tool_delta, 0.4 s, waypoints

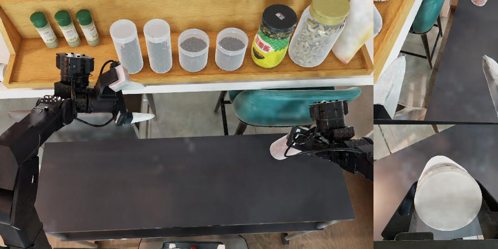R 295 771 334, -9 88 48, 94 24 -26, 57. L -109 663 397, 85 45 27, 31 -1 -95, 82. Camera 776, -1 89 45, 100 1 0

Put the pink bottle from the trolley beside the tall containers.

R485366498543506470459 L500560584492497542501
